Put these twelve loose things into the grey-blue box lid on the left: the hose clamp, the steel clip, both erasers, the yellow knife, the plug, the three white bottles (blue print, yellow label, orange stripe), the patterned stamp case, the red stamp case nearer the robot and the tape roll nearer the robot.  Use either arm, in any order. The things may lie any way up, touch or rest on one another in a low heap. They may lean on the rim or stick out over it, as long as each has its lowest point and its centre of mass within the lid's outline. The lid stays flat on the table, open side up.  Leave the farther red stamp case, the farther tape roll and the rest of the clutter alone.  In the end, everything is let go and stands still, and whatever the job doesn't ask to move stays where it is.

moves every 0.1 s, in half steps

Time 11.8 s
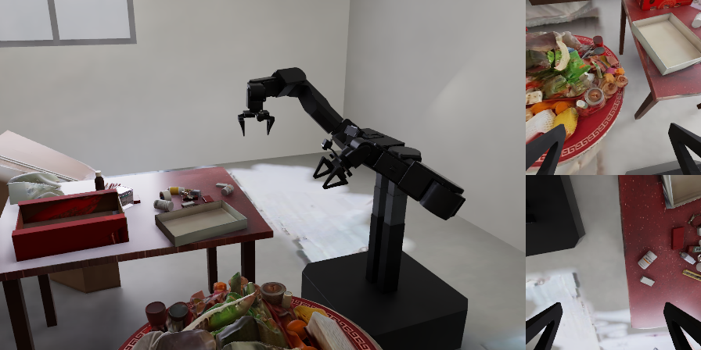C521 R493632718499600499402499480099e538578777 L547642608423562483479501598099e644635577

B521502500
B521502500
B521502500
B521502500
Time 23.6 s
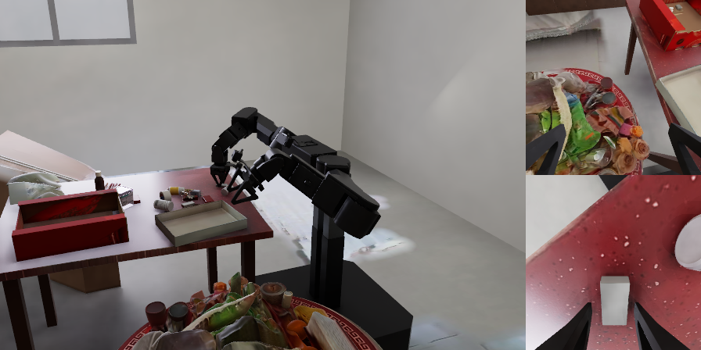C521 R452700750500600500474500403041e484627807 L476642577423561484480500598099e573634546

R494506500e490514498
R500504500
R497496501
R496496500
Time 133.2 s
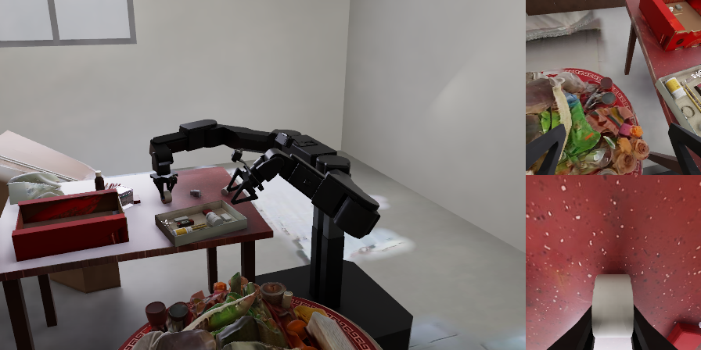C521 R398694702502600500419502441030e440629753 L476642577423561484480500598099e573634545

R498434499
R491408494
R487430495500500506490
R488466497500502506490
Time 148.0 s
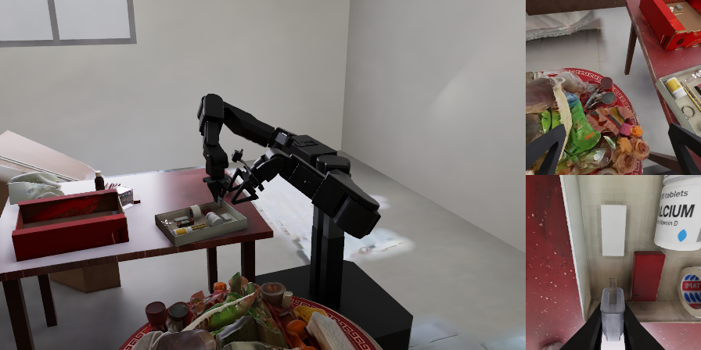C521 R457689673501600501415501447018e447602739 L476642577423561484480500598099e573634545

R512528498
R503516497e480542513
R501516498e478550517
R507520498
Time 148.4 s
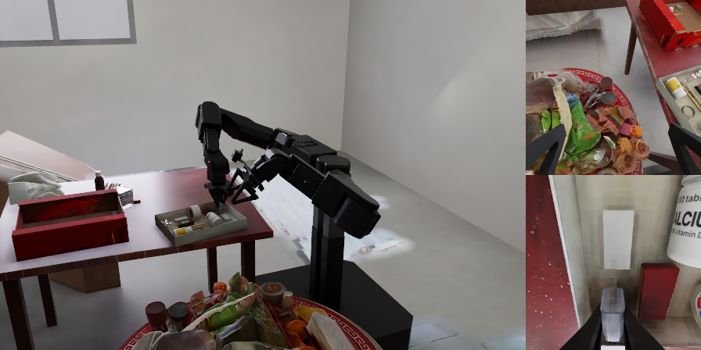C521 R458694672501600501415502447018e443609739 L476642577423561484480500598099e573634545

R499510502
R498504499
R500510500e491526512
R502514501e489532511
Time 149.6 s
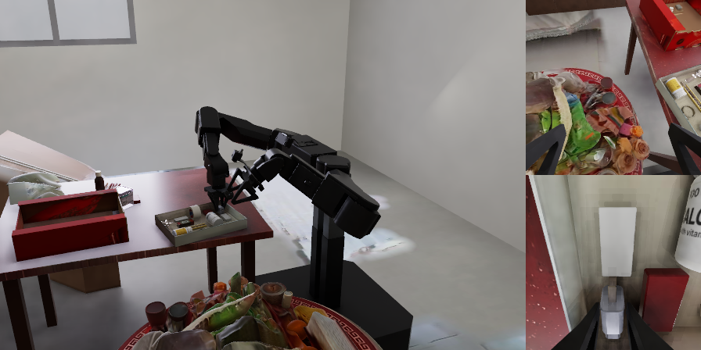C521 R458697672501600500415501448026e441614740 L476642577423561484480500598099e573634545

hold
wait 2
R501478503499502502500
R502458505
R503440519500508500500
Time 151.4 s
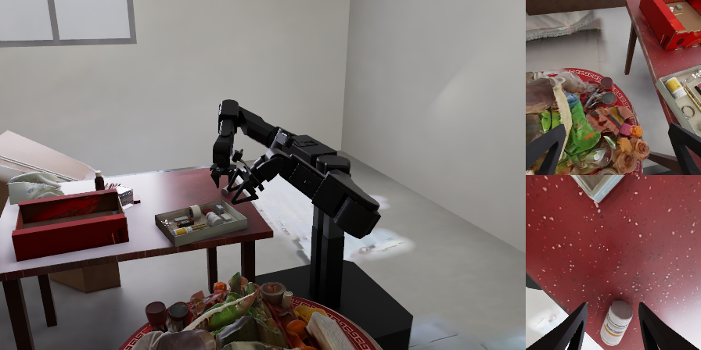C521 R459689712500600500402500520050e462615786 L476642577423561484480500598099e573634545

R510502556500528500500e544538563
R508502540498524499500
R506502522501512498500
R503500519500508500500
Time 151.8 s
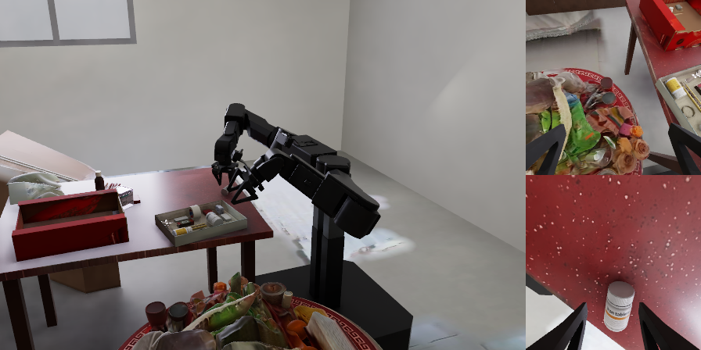C521 R460689719500600499406501534050e469620795 L476642577423561484480500598099e573634545

R503500520502510501500
R503500525500514500500
R503500519500510500500
R502498516500508500500
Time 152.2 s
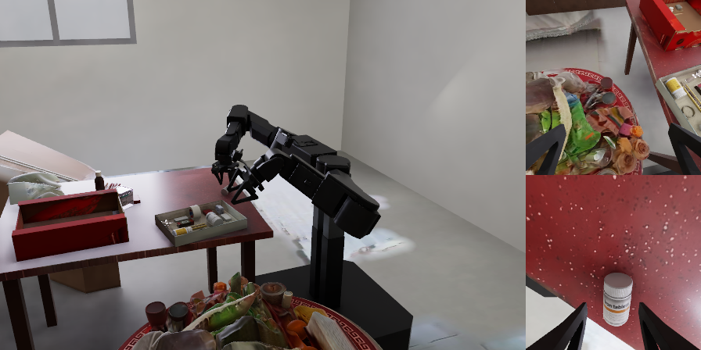C521 R460690723501600499409501541050e473623799 L476642577423561484480500598099e573634545

R500498515502508501500
R499498514501508503500
R500496515499508502500e517516517
R502496512500506500500e516514515
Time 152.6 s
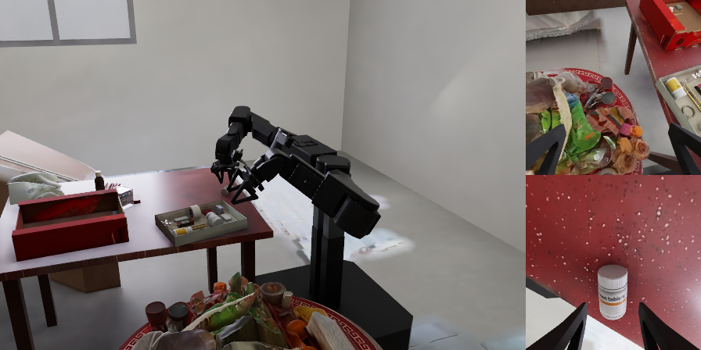C521 R460690726500600500411500546050e475625801 L476642577423561484480500598099e573634545

R501498503
hold
hold
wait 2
R502514501500496500500
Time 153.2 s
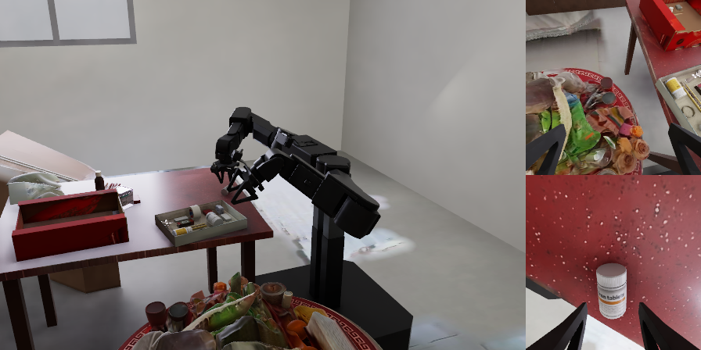C521 R460690726499600499412500547050e476626802 L476642577423561484480500598099e573634545

R504530501499494502500
R507542503
R511546504
R509534506
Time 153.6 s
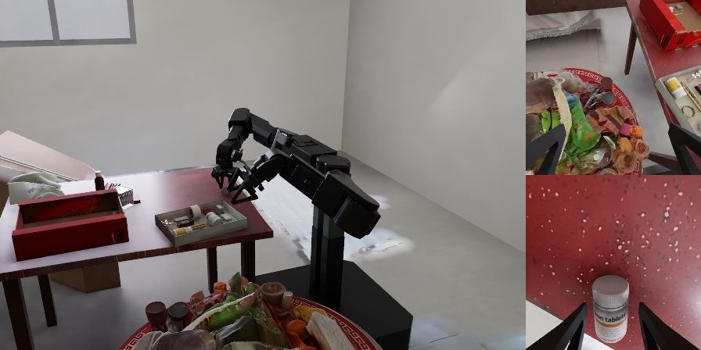C521 R460697726498600499411499545050e474628801 L476642577423561484480500598099e573634545

R507526505
R504512501
R506508502e497510501
Re499510502
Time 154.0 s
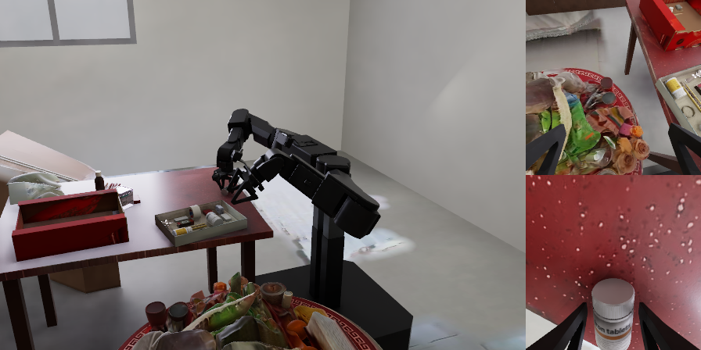C521 R461700727499600500411500545050e474629801 L476642577423561484480500598099e573634545

hold
hold
R497498501500500500460
R497498501500500500460
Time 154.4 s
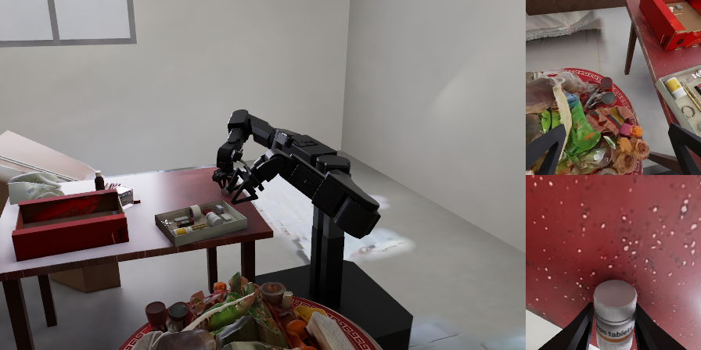C521 R461700726500600499411500545036e473630801 L476642577423561484480500598099e573634545

R497498501500500500462
R497498501500500500467
R499498502500500500467
R499498502500500500467
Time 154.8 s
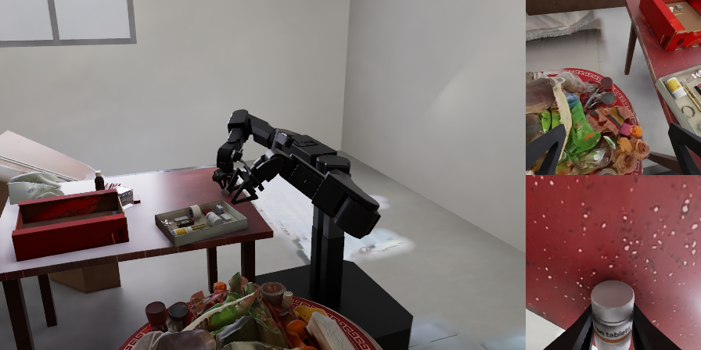C521 R461700726500600499410500544033e473630801 L476642577423561484480500598099e573634545

R500478500
R500458500
R495432496
R493420495
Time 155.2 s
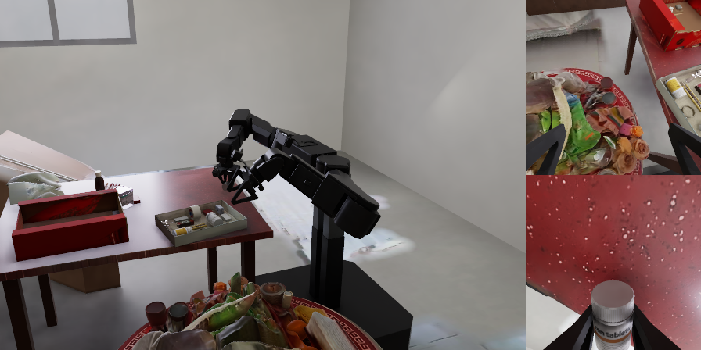C521 R462692727502600501411501545033e476628802 L476642577423561484480500598099e573634545

R491446494496500505490
R493476495
R499496497
R501496498
R501496498
R501496498
R500496500
R498496499
R498496499
R500496500
R500496500
hold
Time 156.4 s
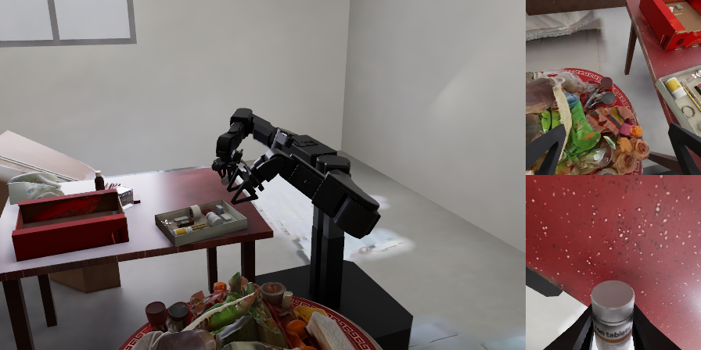C521 R461687727500600500410500544033e477627803 L476642577423561484480500598099e573634545

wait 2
R502496479500492500490
R505494459500484500490
R508490436502472501490
R512492427503468499490
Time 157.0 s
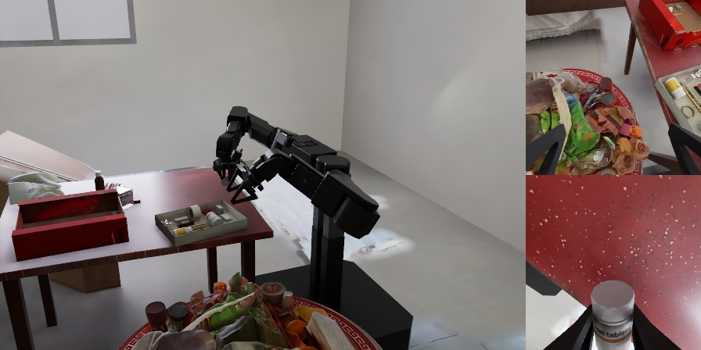C521 R462686721500600498407500537033e472624799 L476642577423561484480500598099e573634545

R512494425503468499490e429440414
R513496428503468499490e435438408
R507492432506468502490
R506494429504472501490
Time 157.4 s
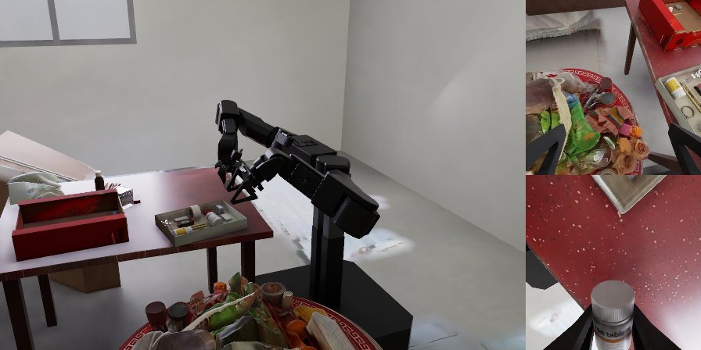C521 R465684705500600499401500514033e459614780 L476642577423561484480500598099e573634545

R507494428504472501490
R508494424503470499490
R510498425503470497490e464460400
R508500424503472497490e471458398
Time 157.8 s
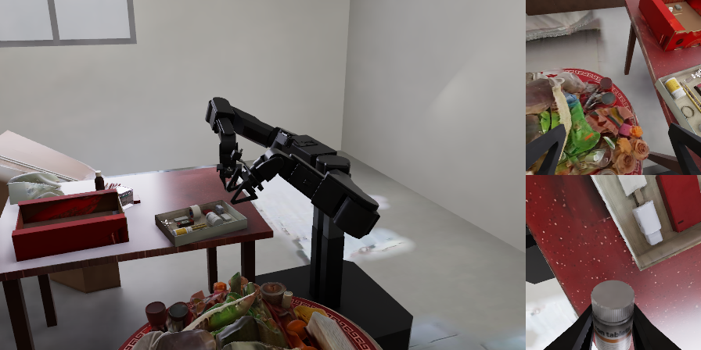C521 R467682690501600498400500493033e451608764 L476642577423561484480500598099e573634545

R504498429504472501490
R501496425501472503490
R504498424502474501490
R508500419502474501490e487480402
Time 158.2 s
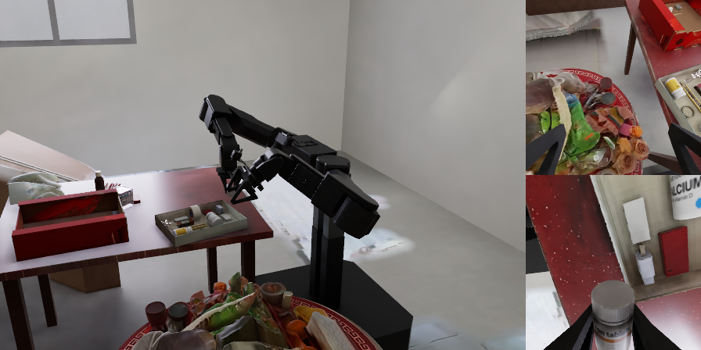C521 R469681676499600499404499473033e448602747 L476642577423561484480500598099e573634545

R510508420501476498490e489484401
R506508425503478499490
R503514426504482500490
R507518423503484499490
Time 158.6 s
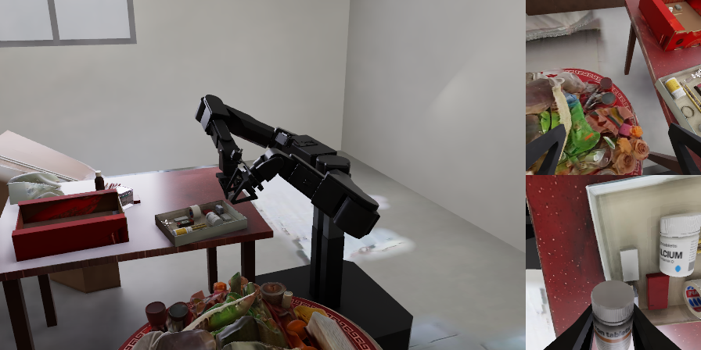C521 R470681662500600499409500459033e447600731 L476642577423561484480500598099e573634545

R511526423501484498490
R508530424500484500490
R509540435500488500490e498518418
R508544447501492498490e500520429
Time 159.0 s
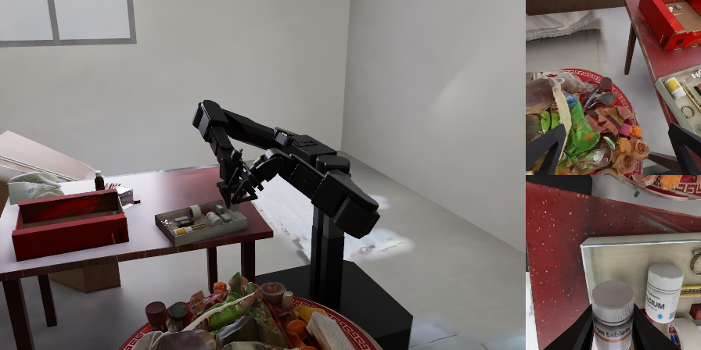C521 R473685649500600498413499450033e446603717 L476642577423561484480500598099e573634545

R504544467504494500490
R499544480
R503542488504496500490
R502538494
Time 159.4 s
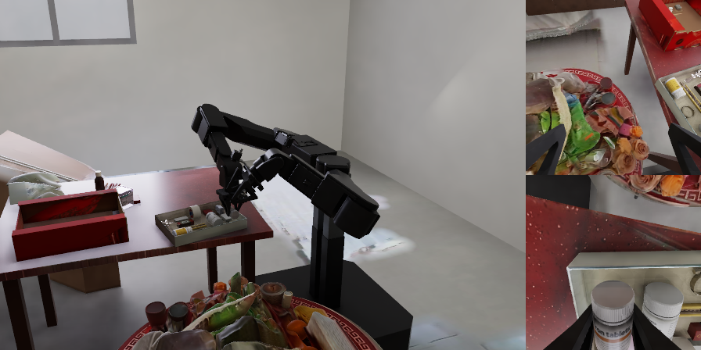C521 R472690645500600498414499449033e446606711 L476642577423561484480500598099e573634545

R505534493
R506532496
R505530498
R504530500
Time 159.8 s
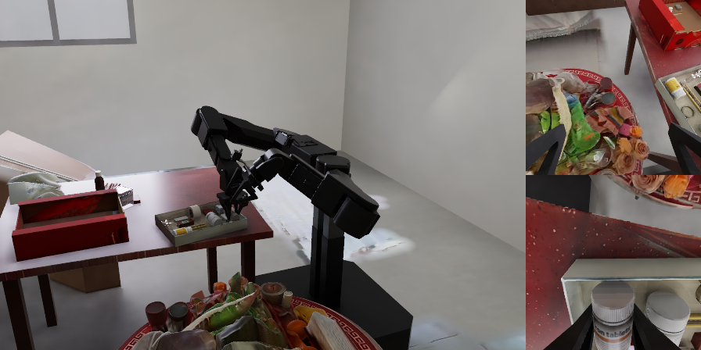C521 R473693644500600498415499448033e446608709 L476642577423561484480500598099e573634545

R503532499
R504528500
R504522500503498499514
R504518500503498499510e493518491
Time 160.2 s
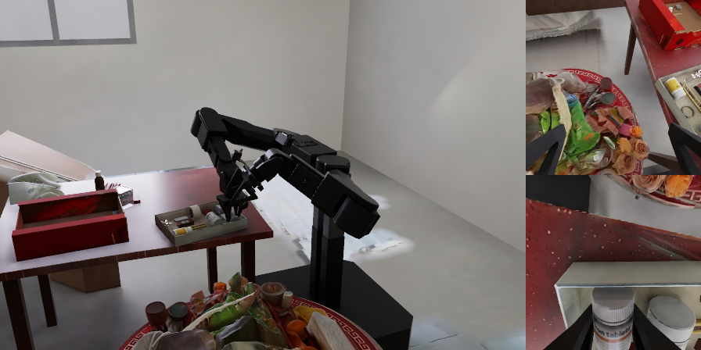C521 R472695644500600498415500448036e445609708 L476642577423561484480500598099e573634545

R504516500503498499509
R504516500
R503510497
R503508499
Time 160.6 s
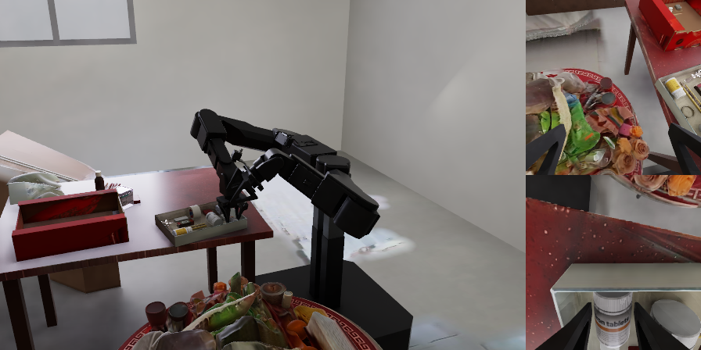C521 R473697644501600499415500448041e445610708 L476642577423561484480500598099e573634545

R504506500
R503504499
hold
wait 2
R498480506
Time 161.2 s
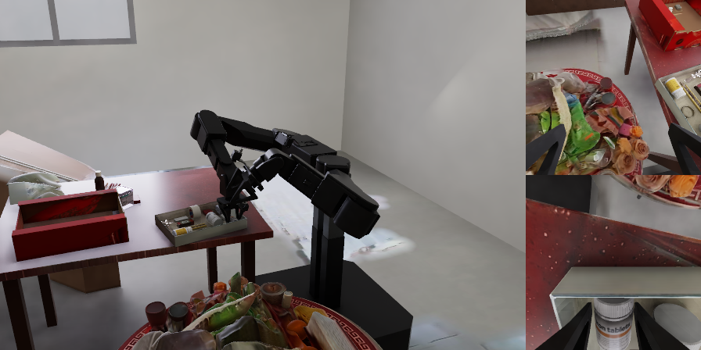C521 R473697644501600499415501448041e444611707 L476642577423561484480500598099e573634545

R494462510
R484446524
R471434536
R463436550497504503518
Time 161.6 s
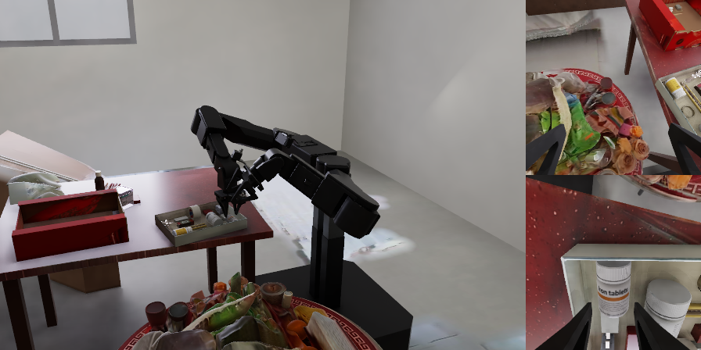C521 R470690649501600500415501447044e445607714 L476642577423561484480500598099e573634545

R468444554499502502518
R471450557499502502527
R469454557497502501518
R468456558497502501526
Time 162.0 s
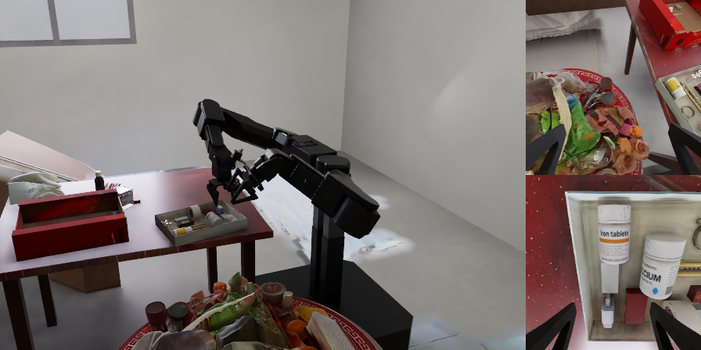C521 R464683659500600501415501447075e446603727 L476642577423561484480500598099e573634545

R468458560497502501518e522466575
R471460557498502499510e525466568
R472466554
R477474542
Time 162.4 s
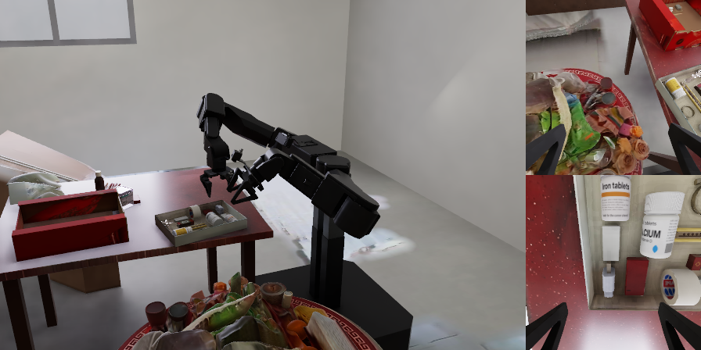C521 R458678668501600500416501446088e448599739 L476642577423561484480500598099e573634545

R488484525
R490480520
R491480522
R486478525
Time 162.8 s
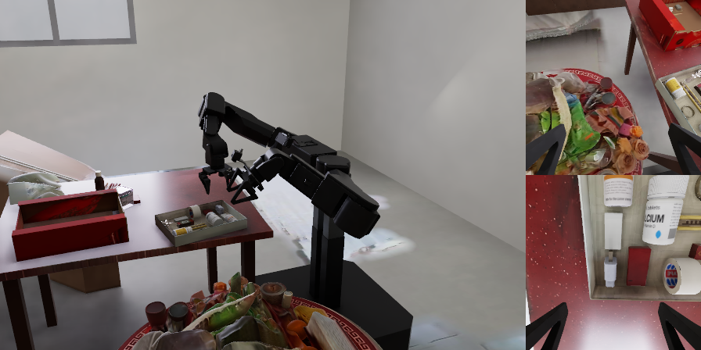C521 R457676672501600500416501446088e449599743 L476642577423561484480500598099e573634545

R487482523e516482526
R491484518e516480519
R489482517
R489482517
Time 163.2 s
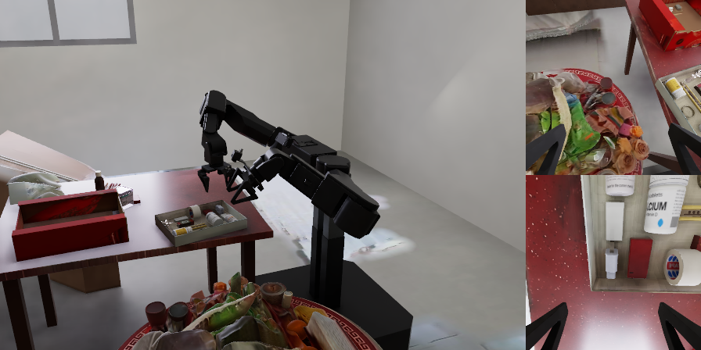C521 R456675674501600501416501446088e450598745 L476642577423561484480500598099e573634545

R486482518
R490482513
R493484508
R495488507
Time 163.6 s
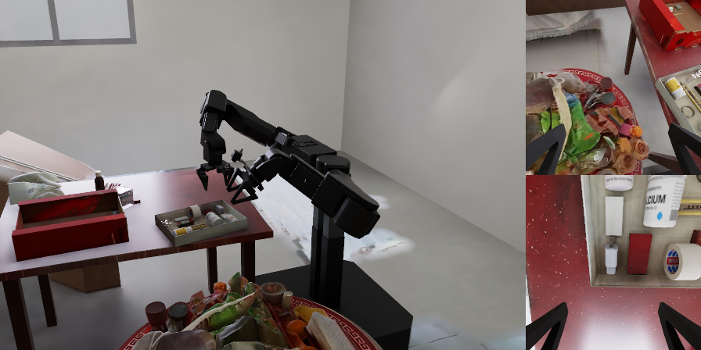C521 R455674675501600500416501446088e451598747 L476642577423561484480500598099e573634545

R495488507
R495488507
R495488507
R496490505
R499494502
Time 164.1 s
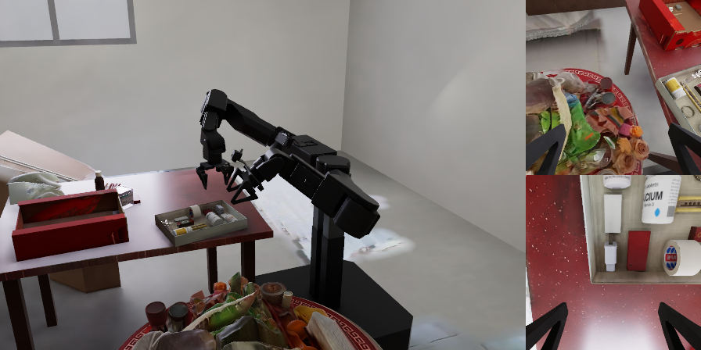C521 R454673676501600500415500447088e451597748 L476642577423561484480500598099e573634545

hold
hold
hold
hold
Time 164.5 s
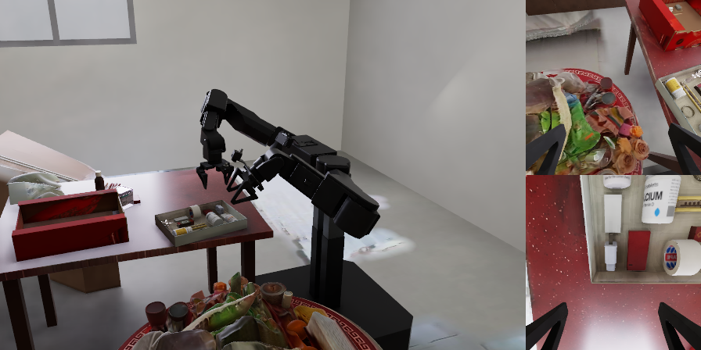C521 R454673676501600500415500447088e451597748 L476642577423561484480500598099e573634545

hold
hold
hold
hold
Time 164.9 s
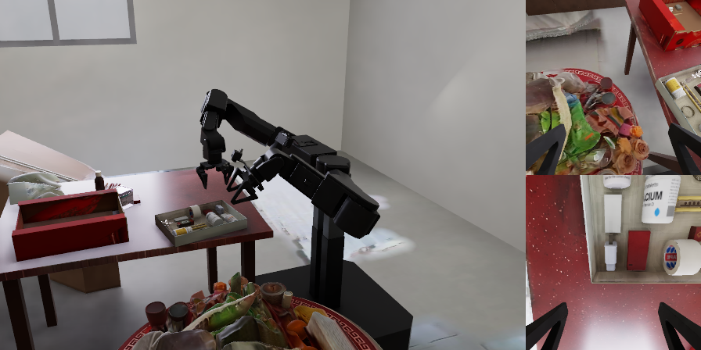C521 R454673676501600500415500447088e451597748 L476642577423561484480500598099e573634545

hold
hold
hold
hold
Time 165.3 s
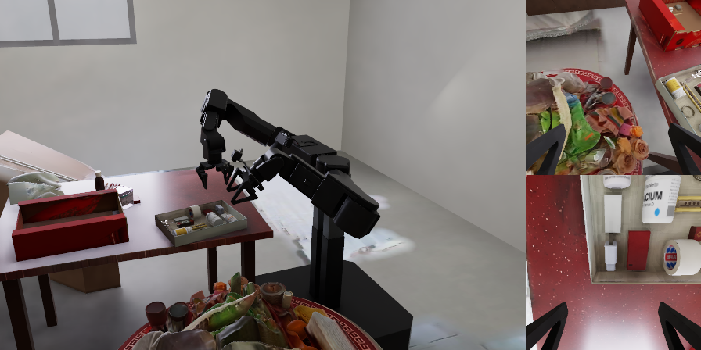C521 R454673676501600500415500447088e451597748 L476642577423561484480500598099e573634545

done
